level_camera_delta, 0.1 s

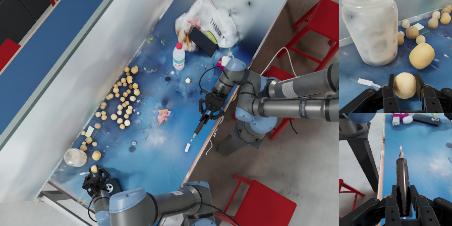R 145 1261 307, -41 65 -64, -84 0 54, 24. L -404 1387 84, -38 57 73, 89 0 46, 34. Camera 1413, -2 96 26, 100 2 0

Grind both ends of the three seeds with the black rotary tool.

R500500500500500500477 L500501500500500500466
